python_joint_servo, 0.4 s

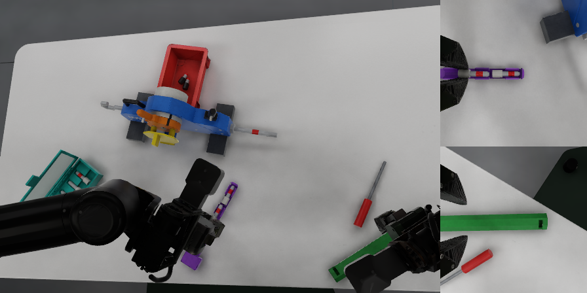R joints -106 -81 135 -115 9 1 58, 324 -367 57, -3 5 -100, 83 55 0, 46. L joints -66 25 -91 -99 132 38 72, 350 -17 33, 16 -8 -98, -46 -89 0, 12. Camera 308 -204 862, 23 20 -95, 5 -98 -20
right.servo_j([-1.854, -1.407, 2.355, -2.008, 0.155, 0.021, 1.010])
right.gripper.move(0.046)
left.servo_j([-1.155, 0.435, -1.583, -1.732, 2.308, 0.661, 1.258])
left.gripper.move(0.012)

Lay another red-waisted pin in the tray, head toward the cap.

left.servo_j([-1.136, 0.427, -1.596, -1.704, 2.272, 0.652, 1.229])
left.gripper.move(0.025)
